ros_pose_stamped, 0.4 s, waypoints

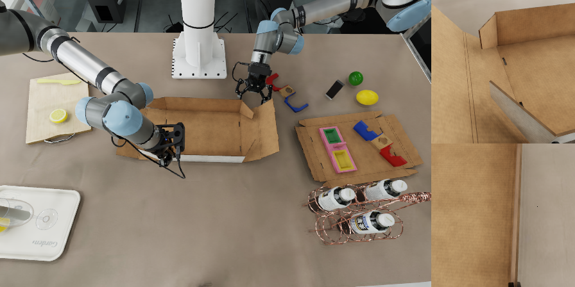R 549 -107 72, -6 26 -96, 100 -2 -7, 4. L 327 211 49, 68 -19 -71, -28 -96 -1, 87. Camera 855 -9 799, -43 7 -90, 6 100 5
right_pose: {position: {x: 0.5489, y: -0.1070, z: 0.0719}, orientation: {x: -0.709, y: -0.692, z: -0.070, w: 0.114}}
right_gripper: {position: 0.0040}
left_pose: {position: {x: 0.3270, y: 0.2107, z: 0.0489}, orientation: {x: 0.915, y: -0.133, z: 0.377, w: 0.048}}
left_gripper: {position: 0.0873}

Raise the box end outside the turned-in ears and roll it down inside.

right_pose: {position: {x: 0.5487, y: -0.1072, z: 0.0719}, orientation: {x: -0.709, y: -0.692, z: -0.070, w: 0.114}}
right_gripper: {position: 0.0000}
left_pose: {position: {x: 0.3280, y: 0.2091, z: 0.0511}, orientation: {x: 0.915, y: -0.133, z: 0.378, w: 0.048}}
left_gripper: {position: 0.0872}
